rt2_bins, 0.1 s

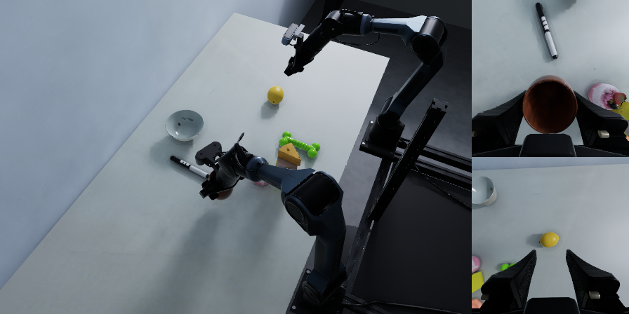R 348 -312 175, 47 1 -88, 1 -100 -1, 54. L 361 153 83, 30 -14 -94, -39 -92 1, 76. Camera 37 678 1064, 27 -52 -81, -89 -46 0

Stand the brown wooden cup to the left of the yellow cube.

0 128 128 128 128 128 128 116 109 127 127 128 128 127 129
